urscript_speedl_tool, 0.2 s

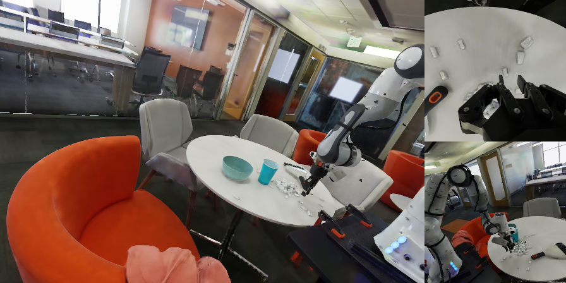R 644 495 925, 1 100 -1, -73 0 -68, 34. Camera 558, 11 37 92, 96 -30 0

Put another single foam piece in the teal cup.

speedl(in_tool([0.001, -0.002, 0.045, 0.00, 0.00, 0.00]), a=5)
rq_move(155)
